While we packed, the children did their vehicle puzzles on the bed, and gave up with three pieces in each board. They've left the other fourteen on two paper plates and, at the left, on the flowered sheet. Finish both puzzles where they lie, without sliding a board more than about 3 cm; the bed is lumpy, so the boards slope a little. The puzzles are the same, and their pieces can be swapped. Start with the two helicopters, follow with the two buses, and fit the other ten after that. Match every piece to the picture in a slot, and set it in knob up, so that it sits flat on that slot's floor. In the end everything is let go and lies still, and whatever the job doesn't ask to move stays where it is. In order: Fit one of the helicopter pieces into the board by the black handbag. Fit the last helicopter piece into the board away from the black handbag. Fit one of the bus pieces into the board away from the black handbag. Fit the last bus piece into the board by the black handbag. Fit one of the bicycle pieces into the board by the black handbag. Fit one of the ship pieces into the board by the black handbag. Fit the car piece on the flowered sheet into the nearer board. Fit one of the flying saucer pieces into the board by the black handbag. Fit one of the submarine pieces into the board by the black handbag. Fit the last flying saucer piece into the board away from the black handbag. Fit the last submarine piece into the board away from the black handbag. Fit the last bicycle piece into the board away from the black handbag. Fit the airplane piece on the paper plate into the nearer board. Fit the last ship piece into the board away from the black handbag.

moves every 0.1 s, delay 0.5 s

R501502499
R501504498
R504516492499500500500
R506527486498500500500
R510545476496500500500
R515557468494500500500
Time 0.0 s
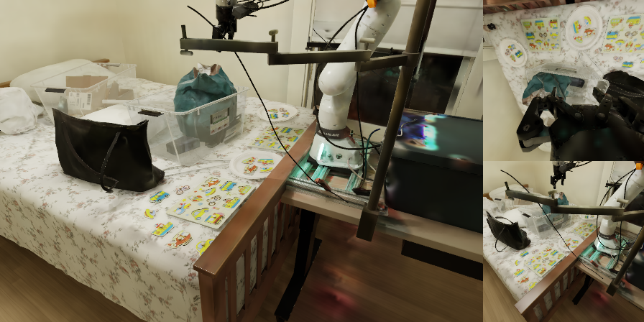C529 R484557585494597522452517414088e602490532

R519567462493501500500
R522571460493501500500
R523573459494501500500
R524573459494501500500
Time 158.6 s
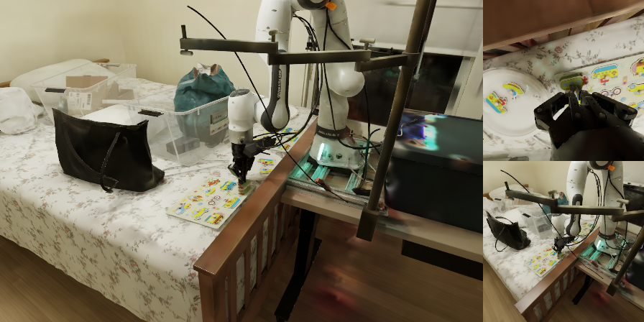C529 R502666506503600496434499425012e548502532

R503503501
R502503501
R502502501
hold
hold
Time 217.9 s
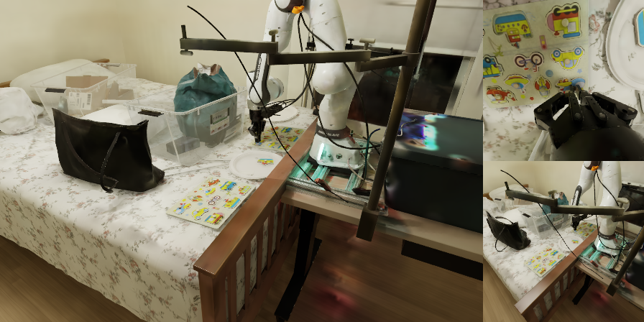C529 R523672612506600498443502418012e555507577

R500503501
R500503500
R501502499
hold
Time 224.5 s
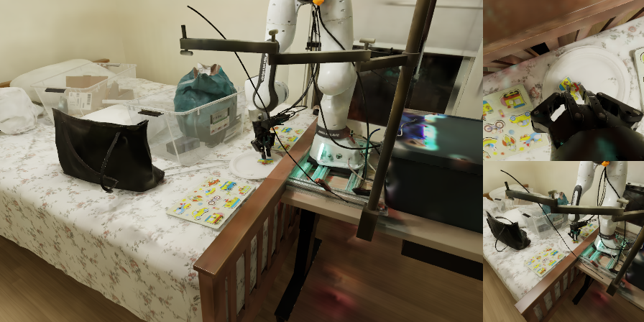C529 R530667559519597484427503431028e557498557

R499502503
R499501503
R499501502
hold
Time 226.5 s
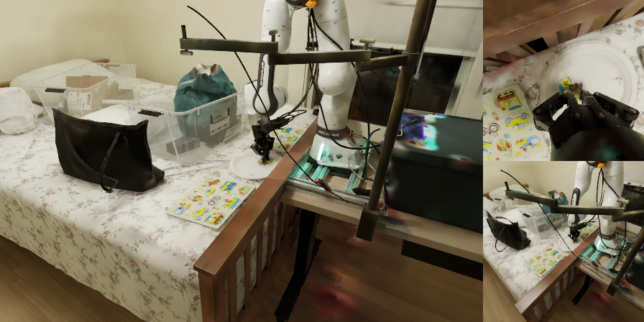C529 R529671559519597485428503431015e552501560

R503465505500504500490
R505462510500508500490
R510468521501518500490
R514476530501526501490
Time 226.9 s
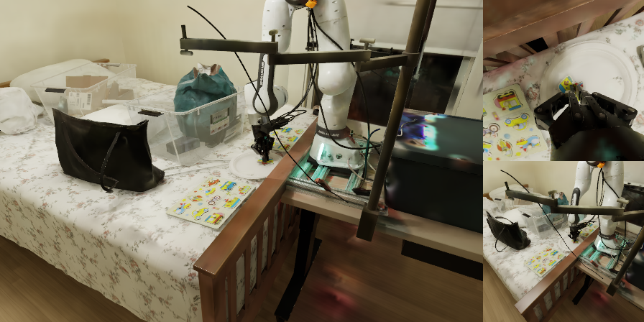C529 R529671559518597485427503431012e553500559

R522484542502536501490
R527490550502544500490
R532494554502549500490
R534495556502551500490
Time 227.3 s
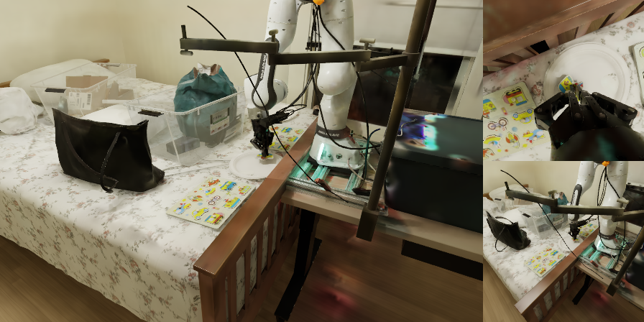C529 R529664562518597484424503435012e560497557

R536496555503553500490
R537496554504553500490
R537496553504553500490
R537497553504553499490
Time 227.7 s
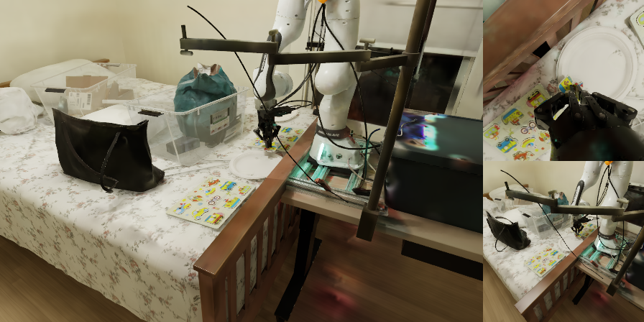C529 R534661575511598482406504465012e568494557

R536497554503553499490
R535498555503553499490
R531502553502549499490
R527507549501544498490
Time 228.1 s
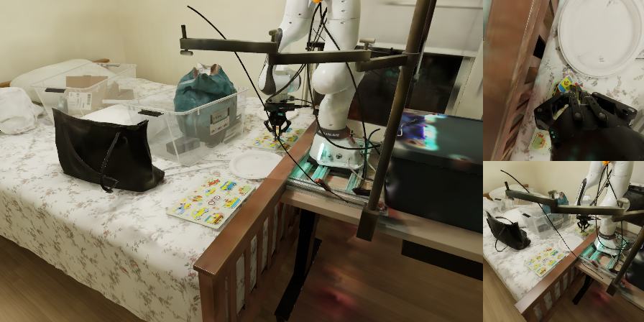C529 R546660592502598481402505518012e573494562

R520512539500534498490
R513516531500526498490
R506518520500516498490
R502519513500510499490
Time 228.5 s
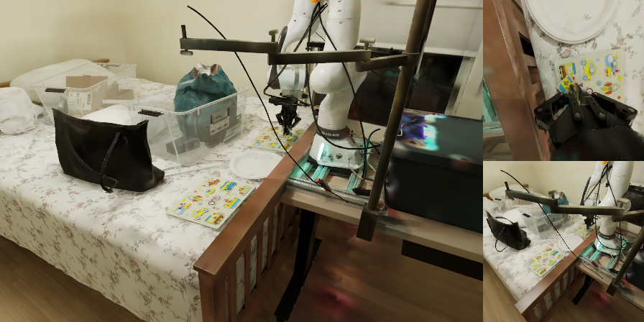C529 R558659607494599487425504566012e577494566

R499516508500506499490
R497513506
R497508506
R497505506
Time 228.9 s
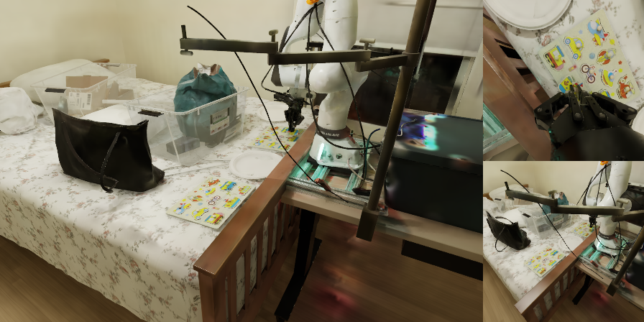C529 R565661618491599490451505587012e577496571

R498503505
R498502505
R498502505
R498502504
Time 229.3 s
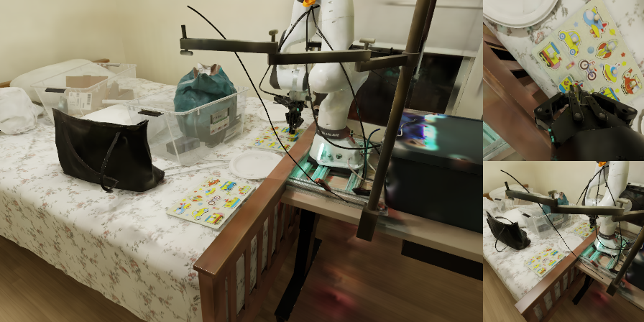C529 R566664619493599490457506590012e574498576

R499502503
R499502501
hold
hold
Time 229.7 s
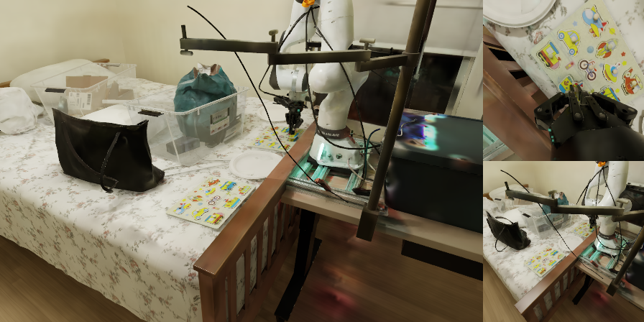C529 R566665620492599490458506591012e573499577

hold
hold
hold
R501502500
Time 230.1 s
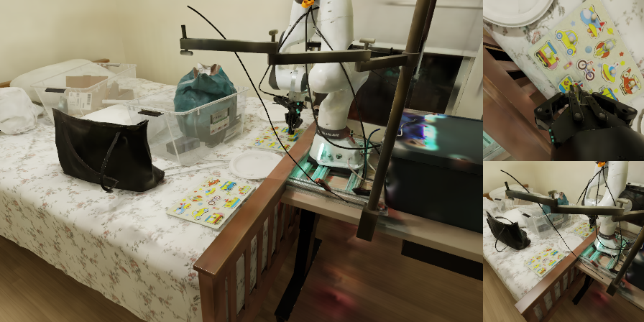C529 R565665621492599491458505591012e573500578

R501505500
R501508499
R502510499
R501509500
R501508501
R500505501
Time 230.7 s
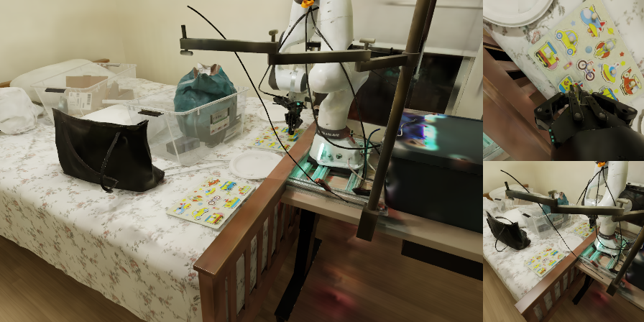C529 R565666621492599491458505591012e573500578

R500503501
hold
hold
R500501501
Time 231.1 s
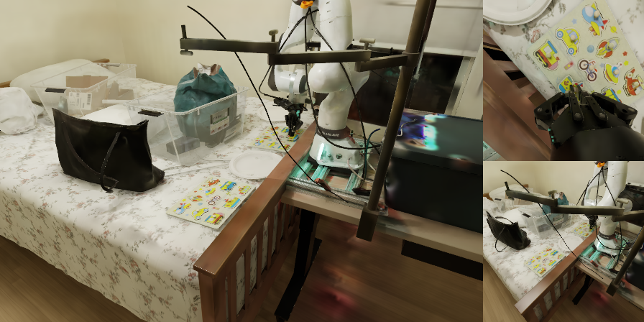C529 R566668620492599491458505591012e572501580

R501502501
R501502500
R501502500
hold
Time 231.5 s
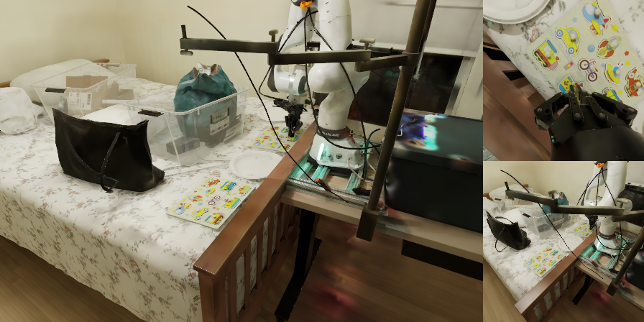C529 R566669620492599491458505591012e572502581

hold
hold
hold
R500501500
R500502500
